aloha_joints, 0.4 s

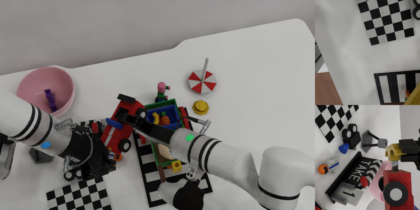R joints 25 110 -143 -98 -12 37 -53, 397 55 187, 67 57 -48, 19 49 85, 30. L joints -48 -86 115 63 -94 -85 -106, 319 113 180, -19 -48 -86, 98 -20 -10, 5. Camera 111 68 804, 45 -11 -89, -25 -97 0
[-0.844, -1.500, 2.005, 1.103, -1.646, -1.491, -1.848, 0.09, 0.433, 1.914, -2.498, -1.714, -0.212, 0.642, -0.919, 0.50]

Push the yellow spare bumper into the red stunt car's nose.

[-0.889, -1.521, 2.004, 1.043, -1.647, -1.494, -1.835, 0.00, 0.433, 1.914, -2.498, -1.714, -0.211, 0.642, -0.919, 0.00]
